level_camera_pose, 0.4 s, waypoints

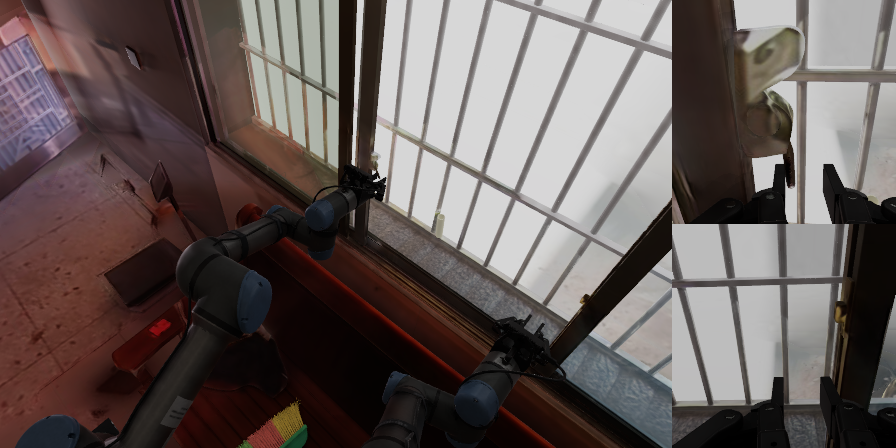R 465 953 499, 66 26 70, 73 0 -69, 27. L 136 977 1015, 60 26 75, 78 1 -63, 27. Camera 1359, 0 76 65, 100 0 0
R616738375566526570573500431027 L534744504560526575578501437027

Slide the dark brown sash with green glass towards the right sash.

L555743483566526571573500432026
